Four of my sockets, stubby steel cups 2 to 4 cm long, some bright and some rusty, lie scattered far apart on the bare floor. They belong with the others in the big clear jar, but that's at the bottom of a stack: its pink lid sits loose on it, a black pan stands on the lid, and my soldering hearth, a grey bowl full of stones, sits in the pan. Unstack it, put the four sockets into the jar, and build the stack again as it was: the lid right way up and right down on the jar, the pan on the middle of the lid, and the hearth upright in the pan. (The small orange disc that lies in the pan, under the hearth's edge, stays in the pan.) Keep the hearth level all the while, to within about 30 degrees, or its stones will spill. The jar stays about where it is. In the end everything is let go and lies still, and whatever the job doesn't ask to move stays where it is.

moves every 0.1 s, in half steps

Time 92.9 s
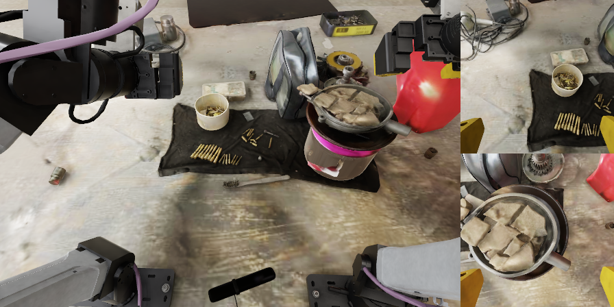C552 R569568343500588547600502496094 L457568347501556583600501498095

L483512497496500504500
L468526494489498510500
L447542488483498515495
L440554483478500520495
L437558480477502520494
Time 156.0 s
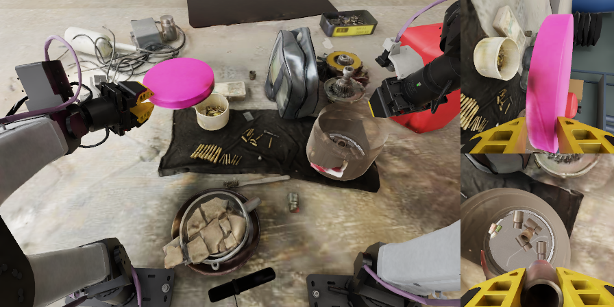C552 R571598354487589544596500529023 L451594360562531572520405524024

R410500526504448504490
R426522526504456504490
R438540524506464504490
R461558519506478504490
R473576513504486504490
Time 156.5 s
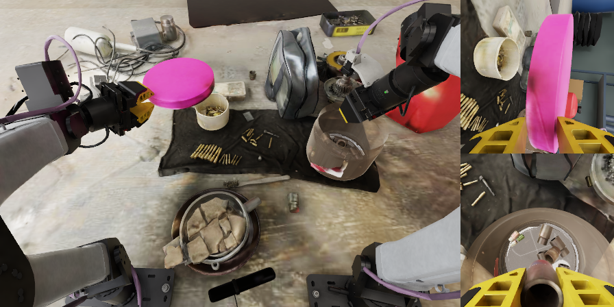C552 R560607358477589539587501549023 L451594360562531572520405524024

R483578515506492504490
R486570518508494503490
R486546518510494502490
R487534520510496502490
R488528517508496503490
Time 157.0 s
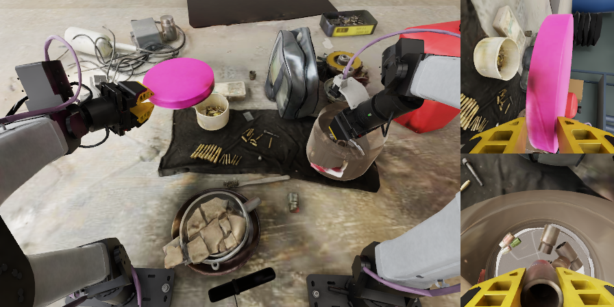C552 R559620359476589540586501551023 L451594360562531572520405524024

R488530512506496504490
R487530506
R488524504
R488514504
R487514502
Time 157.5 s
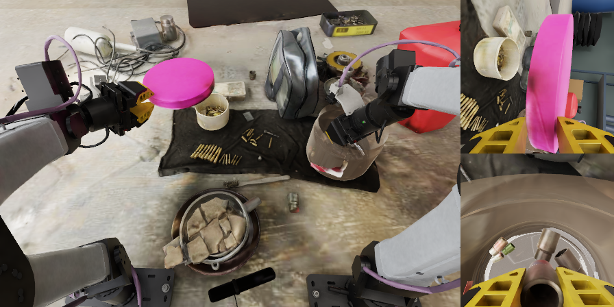C552 R559625361476588541586500551023 L451594360562531572520405524024

R487514500
R486518498
R486520498
R486514498500498504514
R487506497500498504514
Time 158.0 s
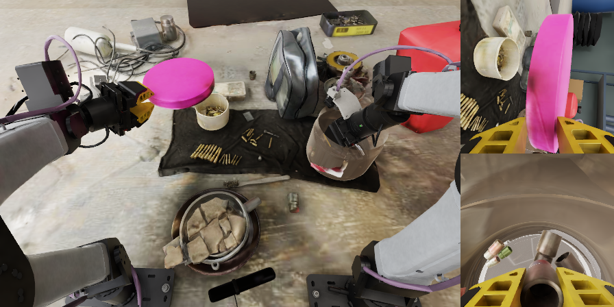C552 R559628361476588541586499551023 L451594360562531572520405524024

R487502497500498504512
R488502495
R488502493
R488502493
R488504493
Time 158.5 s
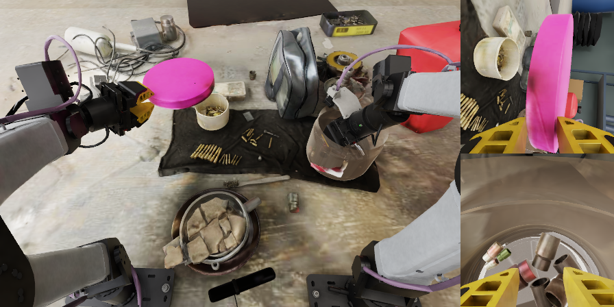C552 R559628362476587542586498551035 L451594360562531572520405524024

R488504493
R487504491
R487504491496498504500
R487504491496498504500
R488504490496498504500
R488504490496498504500
R488504490496498504500
R488504490
R488504490496498504500
R488504490
R489504492
R491504491
R495504494
R497502495
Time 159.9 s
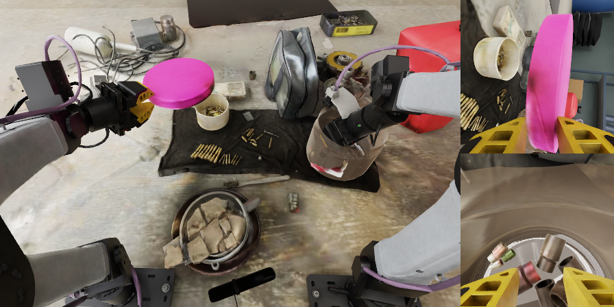C552 R557628361475587541585500552035 L451594360562531572520405524024

R497502495
R497502495
R497502495
R497502495
R497502495
R497502495
R497502495
R498502496
R498502496
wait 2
R500472496
R503446492
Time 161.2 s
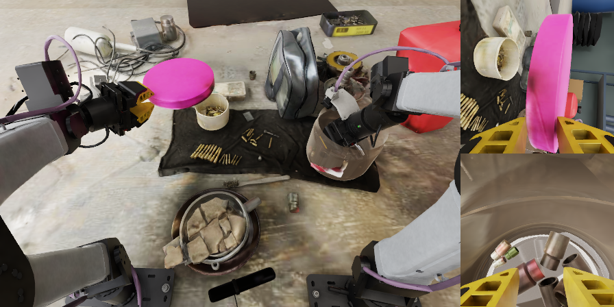C552 R557628360474588540585501552035 L451594360562531572520405524024

R506398490
R509354496508500498500
R509334491508502498500
R508342476
R492396448487510500500
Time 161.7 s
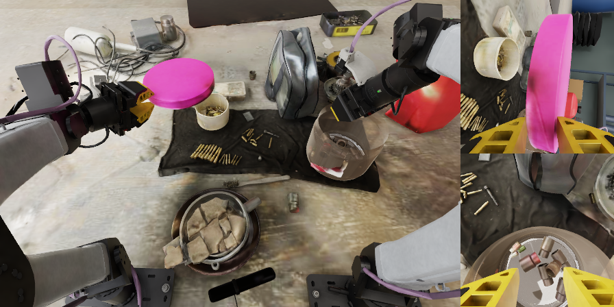C552 R557603361474587543585500552035 L451594360562531572520405524024

R479440426478518500500
R466476408472528498500
R461484408475532494500
R465490410481538489500
R472496411483542488500
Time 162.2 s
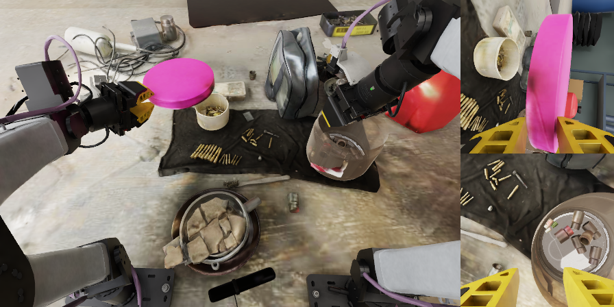C552 R547597345478592533591506542035 L451594360562531572520405524024

R476504416487546487505
R479508421493548486505
R482520427497548486500
R485526434503548487500
R490534443508548489500
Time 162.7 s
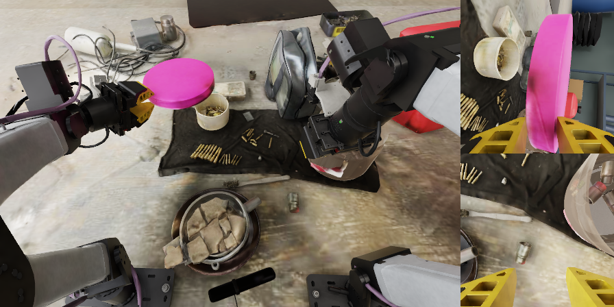C552 R537602328490595529597503525040 L451594360562531572520405524024

R491540451513548489500
R490546462519544493500
R490548476524542495500
R493548486529540499500
R493542495530536501500
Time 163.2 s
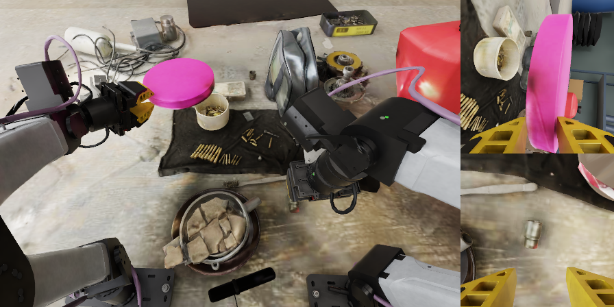C552 R532614315499595531599497511040 L451594360562531572520405524023

R495526507529532504500
R496518515527528505505
R495514518527524505505
R496514515525520506500
R498510514524516504500
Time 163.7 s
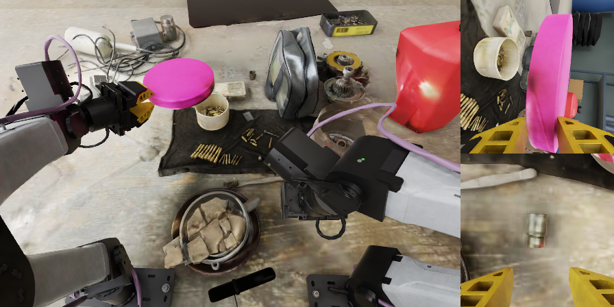C552 R530624311502593537600498500044 L451594360562531572520405524023

R499504516522514505500
R498496519521512503500
R500496518519510502500
R500498518519510502500
R503502514518510500500
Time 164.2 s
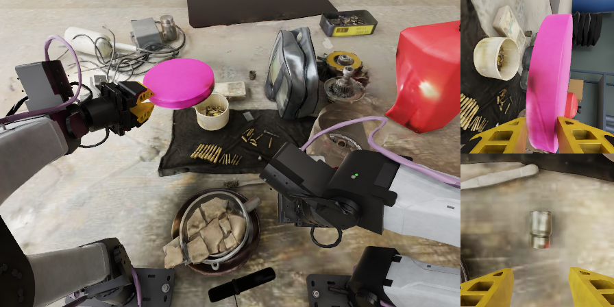C552 R529627310502591541600500496044 L451594360562531572520405524023

R502502513518510500500
R502496517518508500500
R503490521516508501500
R506488522515506499500
R505488520515506499500
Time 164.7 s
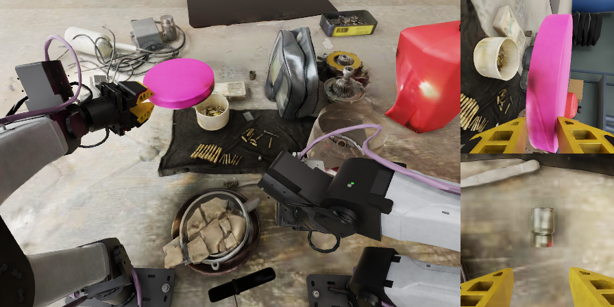C552 R528628310501590543600501495044 L451594360562531572520405524023

R507488519513506498500
R507488519513506498500
R507488519513504498500
R507488519513504498500
R507488519513504498500
R507488519513504498500
R507488519513504498500
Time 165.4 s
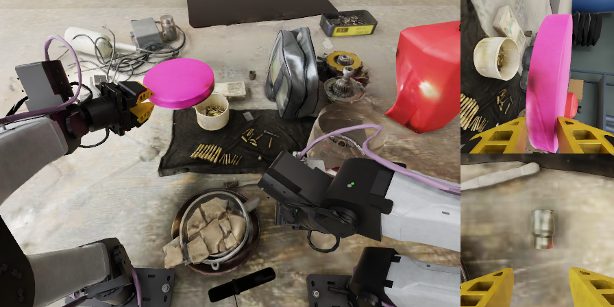C552 R528628311501590544600501494044 L451594360562531572520405524023

R507488514512504496500
R505492511508502498500
R505496506
R503496505
R502498504
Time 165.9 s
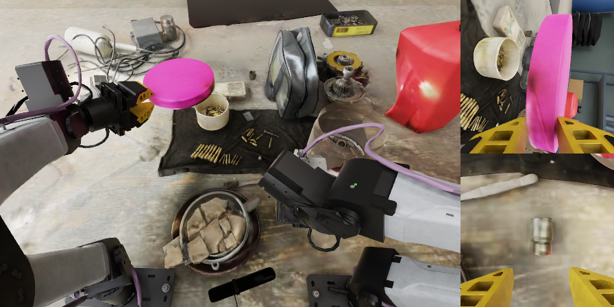C552 R529627312502588547600501493044 L451594360562531572520405524023

hold
hold
hold
hold
hold
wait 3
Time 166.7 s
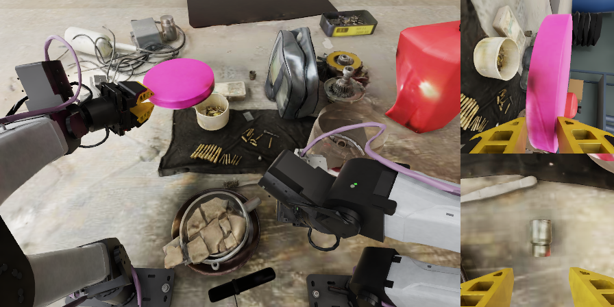C552 R529626312502588548600501493044 L451594360562531572520405524023

R501516511
R503534521
R502544526
R494542525
R485532523500494504500
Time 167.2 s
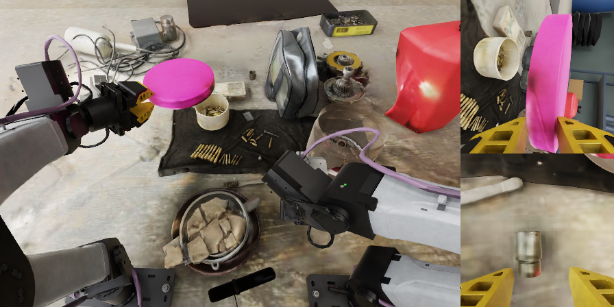C552 R532633316507588547600497491044 L451594360562531572520405524023

R480522519501492506500
R479514517502492508500
R482516513499494507500
R487518511499496507500
R488518508496496506500
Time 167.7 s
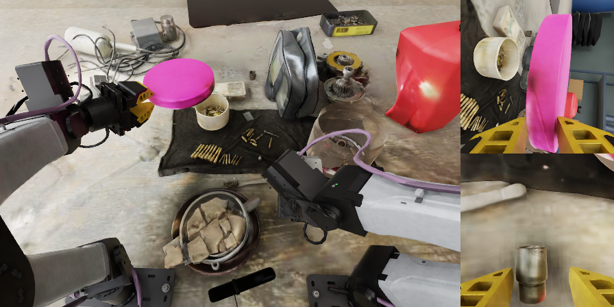C552 R532636319506587549600498492044 L451594360562531572520405524023

R487514506498496505500
R485514505498496505500
R487514504498496505500
R489512501496496506488
R489506501496496506488
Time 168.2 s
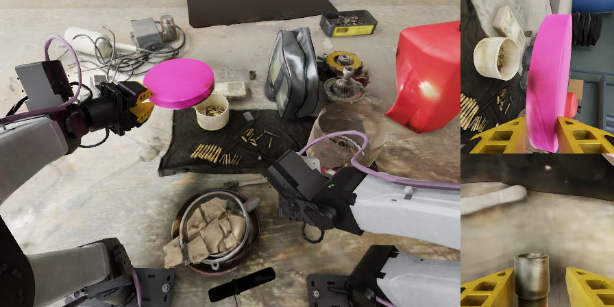C552 R531639320505587549600498493036 L451594360562531572520405524023

R488504499496496506494
R489504496496496504500
R491504495496498504500
R491504495496498504500
R491504495496498504467
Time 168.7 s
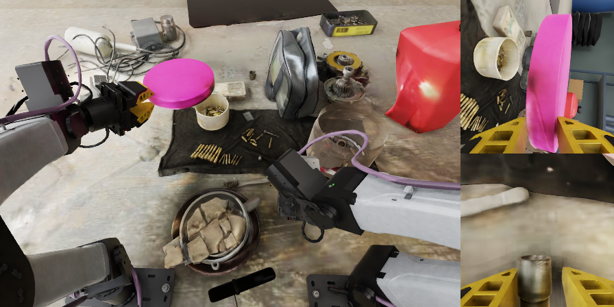C552 R531639321504587549600499493026 L451594360562531572520405524023

R491504495496498504467
R491504495496498504481
R491504495496498504481
R491504495497498504481
R491504495
R491504495
R493504495
R494504496
R494504496
R494504496
R493504495
R493504495
R494504496
R494504496
R494504496
R493504495
R494504496
R493480486
R492458475
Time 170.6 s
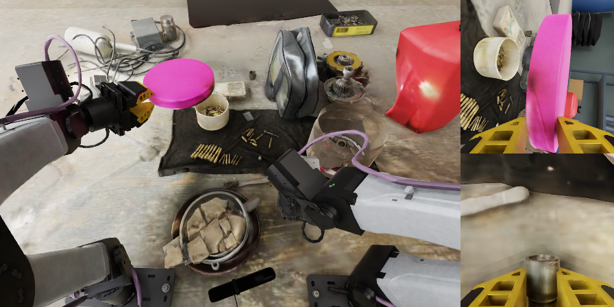C552 R531638320504587549600499494020 L451594360562531572520405524023

R497418472492496502490
R501382479491494500490
R519368502485490496490
R536376514477482489490
R550394524471474486490
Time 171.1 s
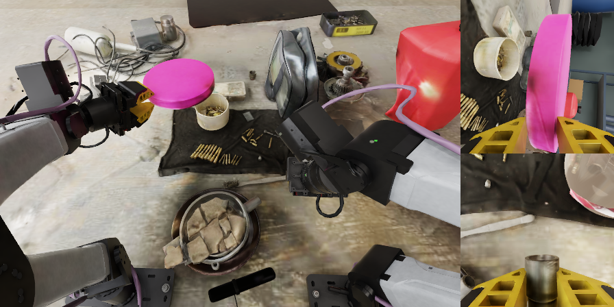C552 R533615323502588547600501495020 L451594360562531572520405524023

R543406524470462488490
R534426523474454493490
R528440524477452498490
R524454531483448502490
R524460539487448504490
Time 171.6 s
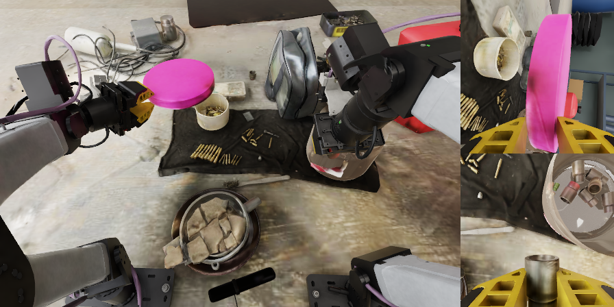C552 R543602333499594534599497512020 L451594360562531572520405524023

R524468548493446508490
R523472556499444512490
R521478561504444513490
R518480565512444514490
R518478569518444514490
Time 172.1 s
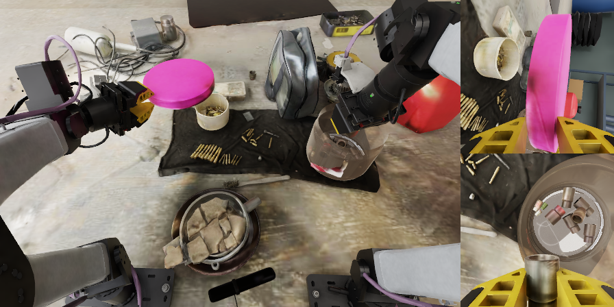C552 R553600344487595529594502535020 L451594360562531572520405524023

R518476573523446515490
R517478576529448513490
R515482575533452513490
R500508558528462511490
R488532544522472509490
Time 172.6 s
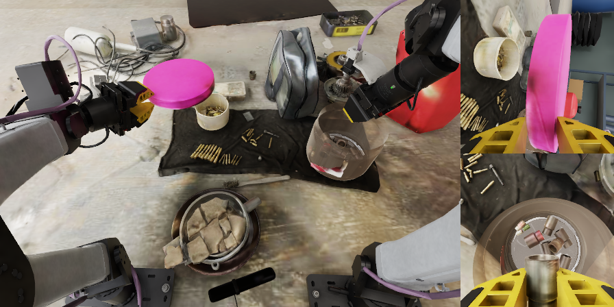C552 R560602355476591535583501555020 L451594360562531572520405524023

R478554533515482508490
R478572522509488509490
R480572523508492507490
R479560526511494508490
R480540528512494507490
